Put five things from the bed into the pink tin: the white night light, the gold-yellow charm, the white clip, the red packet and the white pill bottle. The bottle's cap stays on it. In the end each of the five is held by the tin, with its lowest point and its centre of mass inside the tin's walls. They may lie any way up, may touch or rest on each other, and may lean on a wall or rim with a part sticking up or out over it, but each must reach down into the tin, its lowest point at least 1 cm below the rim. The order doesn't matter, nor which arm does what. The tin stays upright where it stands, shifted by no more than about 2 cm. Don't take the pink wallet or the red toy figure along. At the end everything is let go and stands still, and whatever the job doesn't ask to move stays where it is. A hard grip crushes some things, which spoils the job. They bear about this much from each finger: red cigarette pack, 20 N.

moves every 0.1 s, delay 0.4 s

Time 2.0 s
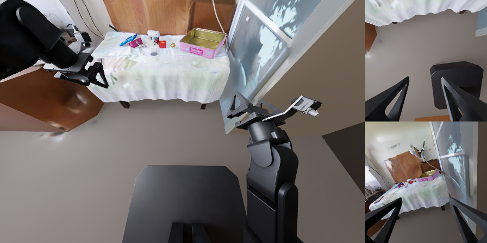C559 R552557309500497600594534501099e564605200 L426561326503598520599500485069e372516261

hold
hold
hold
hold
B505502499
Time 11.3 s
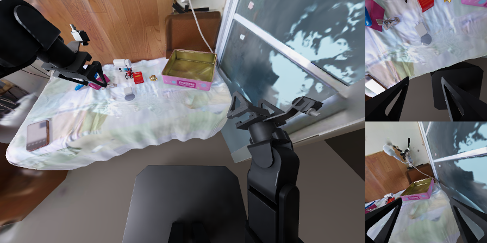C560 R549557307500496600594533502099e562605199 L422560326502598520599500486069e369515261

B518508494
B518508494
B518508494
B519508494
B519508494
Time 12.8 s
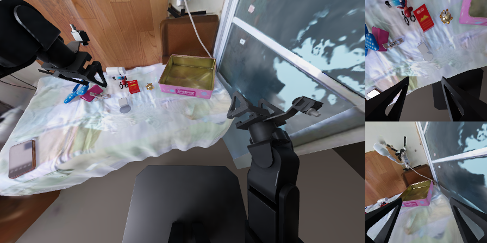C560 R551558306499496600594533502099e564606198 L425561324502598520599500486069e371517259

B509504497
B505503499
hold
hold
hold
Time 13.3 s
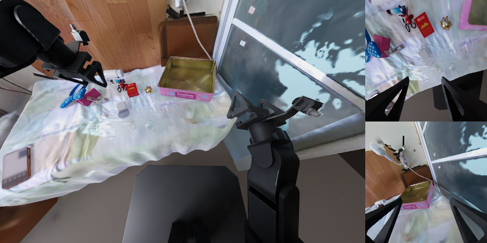C559 R551560310499496600594533502099e565608201 L425564327502598520599500487069e372519261

hold
R500507500e500507499 L500507500e500507500
R500514500e500514499 L500514500e500514500
R500520500e500521499 L500521500e500521500
R500525500e500526500 L500526500e500526500
R500530500e500530499 L500530500e500530500
R500534500e500534499 L500534500e500534500
R500538499e500538500 L500537499e500537500
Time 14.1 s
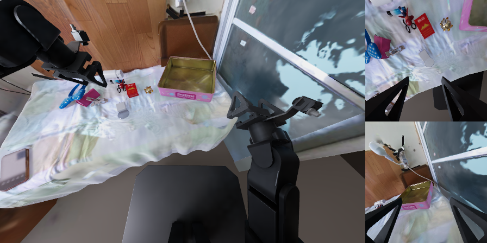C559 R551561309499496600594533503099e565609201 L425564326502598520599500487069e372520260

R500543499e500542501 L500540499e500539500
R499545501e500548505 L501539500e500539501
R500544501e499553509 L502539500e501539502
R499544501e498558512 L503540500e501539502
R500545500e498563514 L503539501e501539503
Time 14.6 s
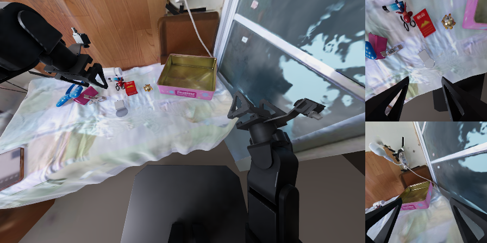C560 R550558303501493600594534502099e563604193 L423563322503598520599500487069e370518256

R500539501e497562517 L503533501e501533503
R501533501e496561520 L502527501e501527503
R502526501e496559521 L502524501e500524502
R502524500e496557521 L501522502e500523502
R502522500e496555520 L501521502e500522501
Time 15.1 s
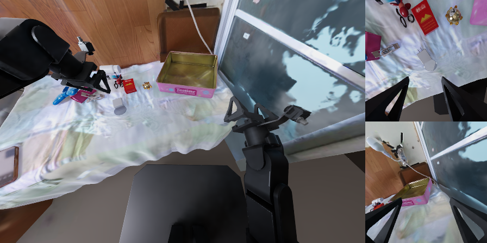C559 R549563307499494600594534503099e565603194 L423568323502598520599500488069e370522257

R501521500e496553520 L501522500e500522501
R502518500e496551519 L500522500e500522500
R502515500e496548518 L500521500e500522500
R502515500e496546517 L500521500e500522500
R502515500e496543515 L500521500e500522500
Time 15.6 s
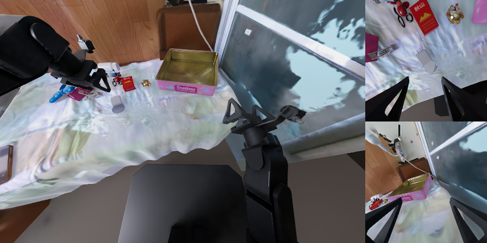C560 R548565302500498600594533501099e562604189 L423567321502598520599501485069e369522256

R502516500e496540513 L499522499e500521500
R502516500e497538512 L499521499e500521499
R501516499e497535510 L498521499e500521499
R501515499e498533508 L498521499e499521498
R501515500e498530507 L497521499e499521498
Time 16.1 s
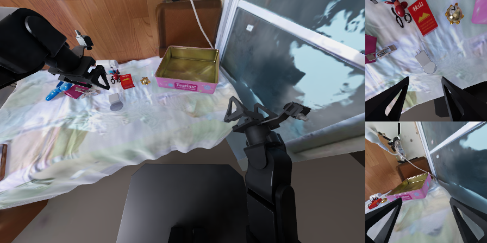C560 R548564306498498600595533502099e563606195 L423565324503598520599500485069e369520259

R501515500e498528506 L497521498e499521497
R500515499e498524503 L497521498e499520497
R500514499e498521501 L497519498e499518497
R500511499e498518501 L497517498e499516498
R500508499e498515501 L497513499e499513498
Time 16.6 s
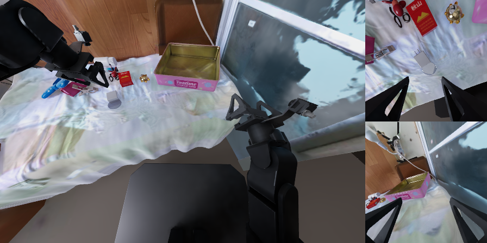C559 R550560307498498600595532503099e566605198 L425562324502598521599500487069e372517258

R500505499e498512501 L497510498e499510498
R500504500 L498507498
L498504498
L497502498
L497501499
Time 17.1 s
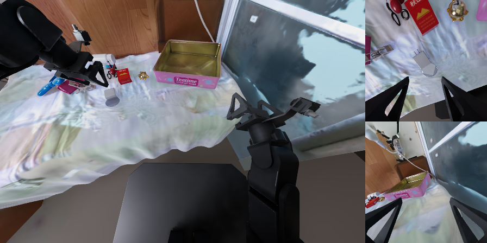C559 R549560307499497600595532502099e563605198 L423562325502598521599500486069e370517259

L497500498
L498501498
hold
hold
hold
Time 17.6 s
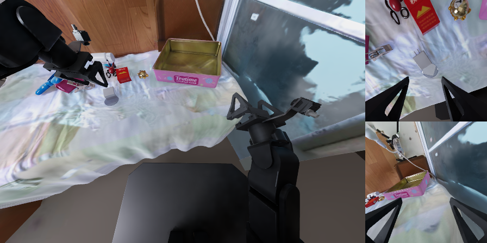C559 R549559307499497600595532502099e563605198 L423561325502598521599501486069e369516259

hold
L499502505496495499500
L497503510492490498500
L499505517488482497500
L501505520485478498500
L500505520485479499500
L498508517485478499500
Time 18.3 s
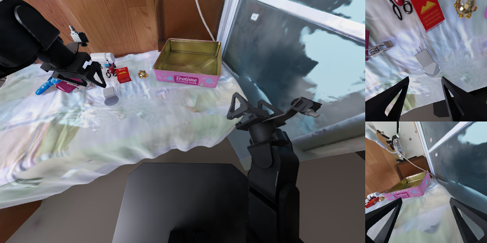C559 R549559307499497600595532502099e563605198 L420563324503599514600498495069e371514261

L498510514486480499500
L500511513488483499500
L501513510493490500500
L502513508498496501500
L504511503e507494508
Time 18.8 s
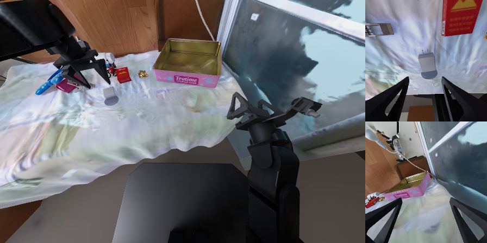C559 R549559307499497600595532502099e563605198 L420567330508599487593497536069e378506274

L505511500e507491508
L501502504500502503500
L504496507
L505498505
L504499504
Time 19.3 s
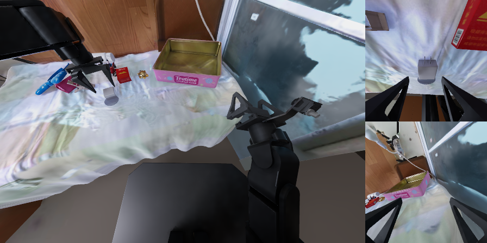C559 R549559307499497600595532502099e563605198 L419574330511597479588500547069e381505278

L504499504
L503498503
L501499502
hold
hold
